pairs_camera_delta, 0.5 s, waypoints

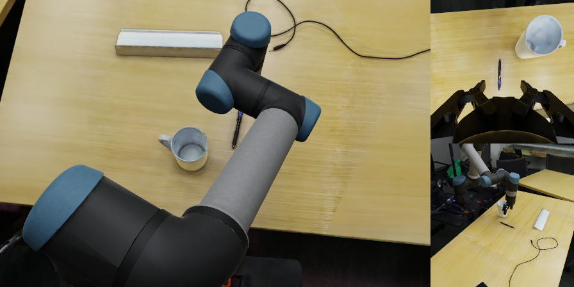R 53 -92 1085, -5 42 90, -98 -19 3, 85. Camera 1150, 0 -28 -96

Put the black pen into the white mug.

position x=+14 y=+21 z=+97 rotation rx=-26.8 ry=-3.6 rz=+2.5 grip=-1
